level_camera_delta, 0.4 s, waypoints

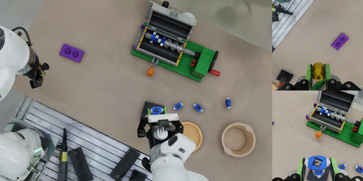R 69 1038 49, -6 69 72, 100 0 8, 43. L -294 981 174, 0 100 0, -31 0 95, 23. Camera 1325, 0 99 11, 100 0 0

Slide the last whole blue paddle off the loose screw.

R449501502466500497460 L500500500500500500477
